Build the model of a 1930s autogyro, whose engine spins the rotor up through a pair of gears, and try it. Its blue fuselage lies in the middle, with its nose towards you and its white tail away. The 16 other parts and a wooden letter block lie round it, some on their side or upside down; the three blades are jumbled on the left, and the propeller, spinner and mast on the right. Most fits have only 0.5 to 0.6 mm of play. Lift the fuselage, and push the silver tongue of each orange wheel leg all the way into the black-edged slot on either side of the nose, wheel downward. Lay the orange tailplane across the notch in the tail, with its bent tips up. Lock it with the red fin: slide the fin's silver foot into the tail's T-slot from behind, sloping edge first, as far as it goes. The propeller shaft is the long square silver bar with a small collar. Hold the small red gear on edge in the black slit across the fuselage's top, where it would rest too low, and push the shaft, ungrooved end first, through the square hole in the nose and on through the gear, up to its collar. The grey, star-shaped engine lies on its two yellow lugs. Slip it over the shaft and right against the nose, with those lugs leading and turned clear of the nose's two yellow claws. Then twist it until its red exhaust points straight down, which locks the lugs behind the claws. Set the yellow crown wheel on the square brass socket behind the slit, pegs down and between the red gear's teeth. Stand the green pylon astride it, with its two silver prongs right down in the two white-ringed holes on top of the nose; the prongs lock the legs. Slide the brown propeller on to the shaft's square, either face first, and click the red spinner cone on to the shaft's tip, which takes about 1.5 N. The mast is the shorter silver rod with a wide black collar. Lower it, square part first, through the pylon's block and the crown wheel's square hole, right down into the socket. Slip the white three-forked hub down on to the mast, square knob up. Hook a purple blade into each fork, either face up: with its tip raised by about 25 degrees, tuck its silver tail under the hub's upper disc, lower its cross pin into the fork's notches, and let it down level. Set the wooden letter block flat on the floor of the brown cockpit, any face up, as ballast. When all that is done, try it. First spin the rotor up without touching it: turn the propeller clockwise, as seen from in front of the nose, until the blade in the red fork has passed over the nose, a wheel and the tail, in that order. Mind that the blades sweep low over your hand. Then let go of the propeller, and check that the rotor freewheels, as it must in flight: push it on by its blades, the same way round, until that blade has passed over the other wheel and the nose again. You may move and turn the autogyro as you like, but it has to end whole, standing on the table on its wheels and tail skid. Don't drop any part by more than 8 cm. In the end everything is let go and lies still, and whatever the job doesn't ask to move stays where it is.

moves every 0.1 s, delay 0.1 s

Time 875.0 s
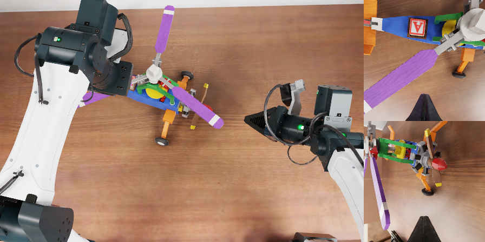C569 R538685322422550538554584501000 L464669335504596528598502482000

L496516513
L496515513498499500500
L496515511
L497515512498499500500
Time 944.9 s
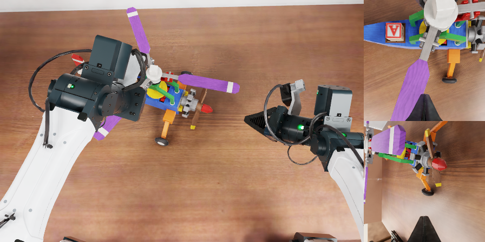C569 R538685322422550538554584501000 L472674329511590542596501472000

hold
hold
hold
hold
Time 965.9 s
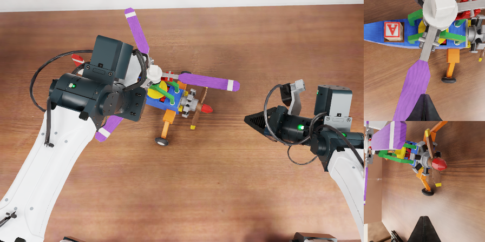C569 R538685322422550538554584501000 L472674329511590541596501472000

hold
hold
hold
hold
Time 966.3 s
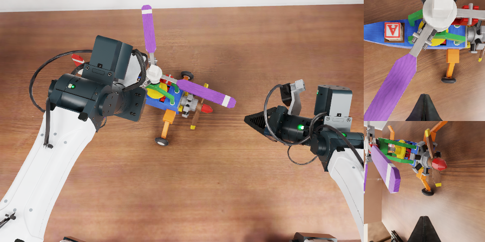C569 R538685322422550538554584501000 L472674329511590541596501472000

hold
hold
hold
hold
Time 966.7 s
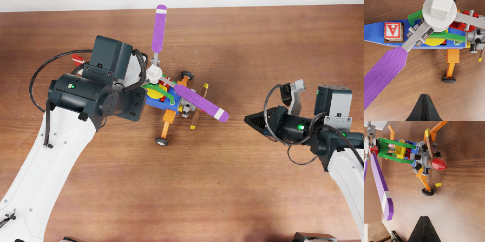C569 R538685322422550538554584501000 L472674329511590541596501471000

hold
hold
hold
hold
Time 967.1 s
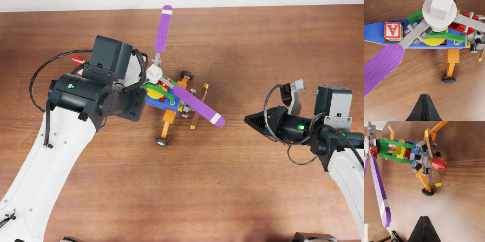C569 R538685322422550538554584501000 L472674329511590541596501471000

hold
L492490510500497500500
L484479519500494500500
L480485527500492500500
L481502528499492500500
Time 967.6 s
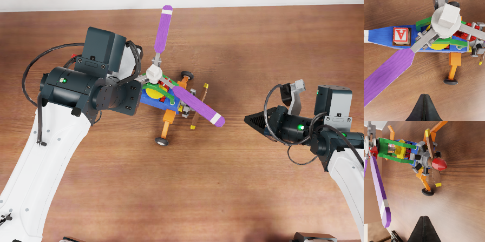C569 R538685322422550538554584501000 L469668332510589544597501475000

L484515522496494501500
L487515518497495501500
L490512516499496500500
L493511514499497500500
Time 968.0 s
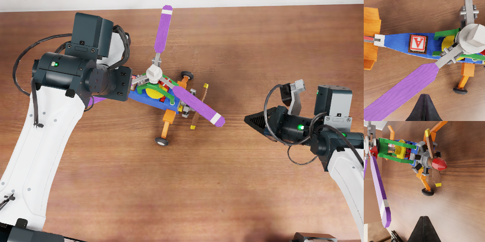C569 R538685322422550538554584501000 L464670338507590544598501482000

L494514511498497500500
L495516510497497500500
L494516509497497500500
L494518508497497500500
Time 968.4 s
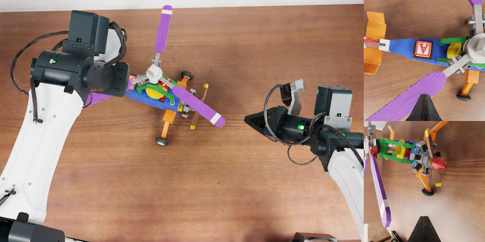C569 R538685322422550538554584501000 L462671341506589545599501484000

L495519508497497500500
L496519505496498500500
L497520502495498501500
L497520500494499501500
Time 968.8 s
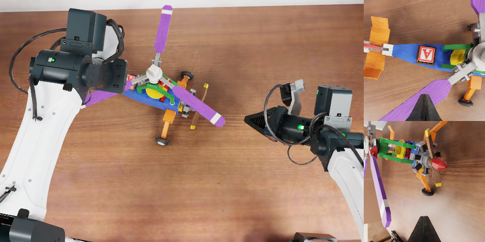C569 R538685322422550538554584501000 L462670343506588547599501485000

L498519500494499501500
L498519500495499500500
L498518500495499500500
L498515500496499500500
L499509500497499500500
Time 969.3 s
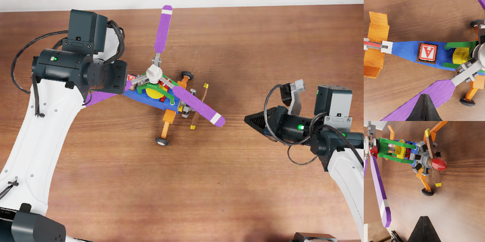C569 R538685322422550538554584501000 L461674343506590544599501485000

L500504500
hold
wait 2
L498503512500498500500
L496506524
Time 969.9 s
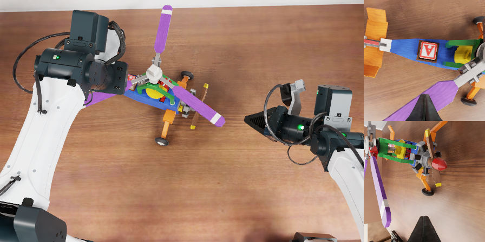C569 R538685322422550538554584501000 L461676343505591542599501486000

L496513524
L498512517503499499500
L501511504503500499500
L502518492
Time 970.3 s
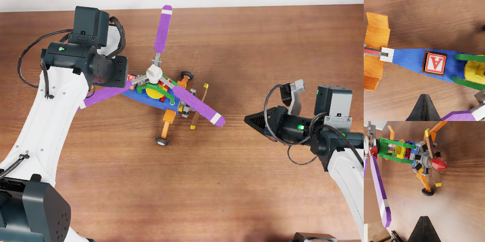C569 R538685322422550538554584501000 L459683349504591542599501488000

L505511481501502500500
L508498473502503500500
L512487469504505499500
L518482470506507499500
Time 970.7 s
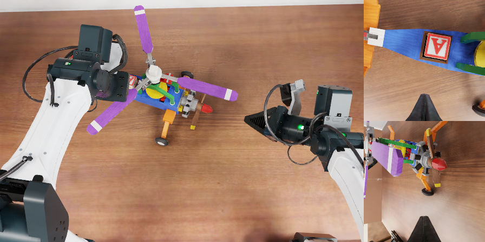C569 R538685322422550538554584501000 L459690342504592538599501487000

L521485473505508499500
L522489476503508499500
L520490482503507499500
L519491485503507499500
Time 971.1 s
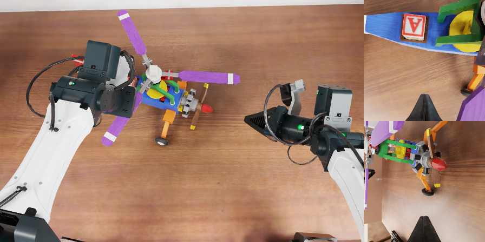C569 R538685322422550538554584501000 L466688334507592540598501479000

L518490487503506499500
L518490488503506499500
L515480490503505499500
L511471491503504499500
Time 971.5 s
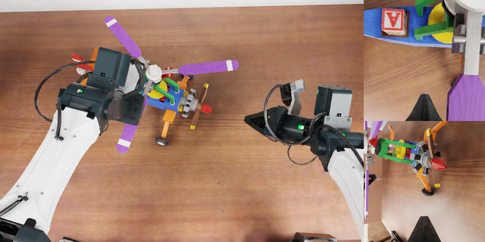C569 R538685322422550538554584501000 L470688330510592539596501474000

L508459495503503499500
L508446503507502498500
L508454506508502497500
L507470504507501498500
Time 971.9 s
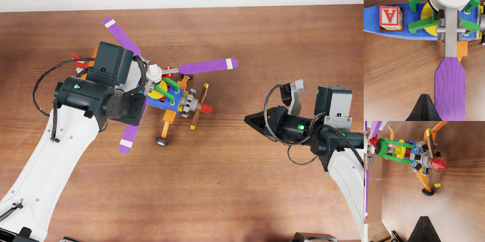C569 R538685322422550538554584501000 L471680328509592537596501473000

L505481501505501499500
L505482500504501499500
L505482501504501499500
L505482502505501498500
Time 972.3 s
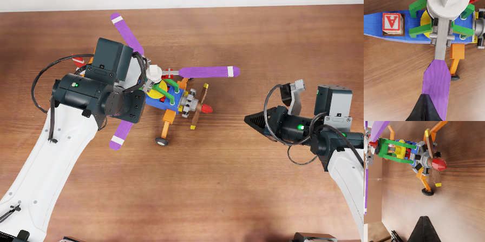C569 R538685322422550538554584501000 L471678328510592538596501472000

L504485502505501498500
L502490500503501499500
L501493500
L501496500
